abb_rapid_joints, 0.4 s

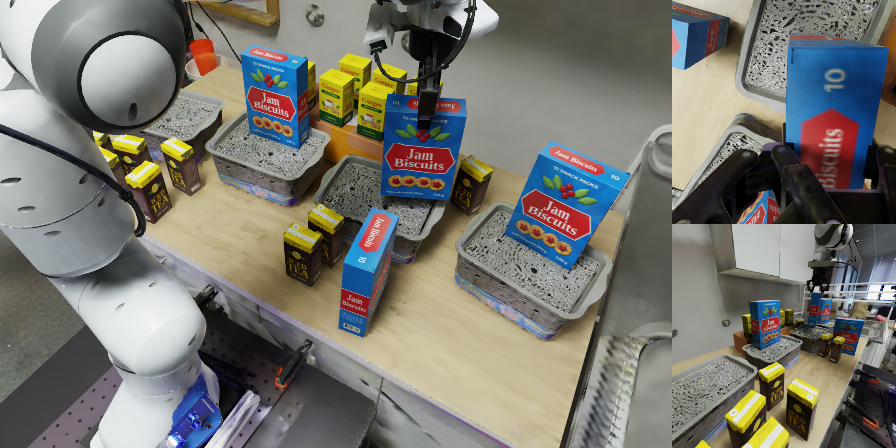R joints -12 -4 -5 -110 -3 107 51, 522 -174 315, 2 -5 -100, 92 39 0, 46. Camera -161 -398 790, 59 34 -73, 52 -85 2
MoveAbsJ [-11.9,-4.1,-5.1,-110.0,-3.3,107.5,50.6], vmax, fine, tool0;
g_MoveTo 45.7;

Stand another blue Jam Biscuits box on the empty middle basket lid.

MoveAbsJ [-10.0,-0.2,-3.0,-104.8,-1.6,104.1,65.9], vmax, fine, tool0;
g_MoveTo 6.0;
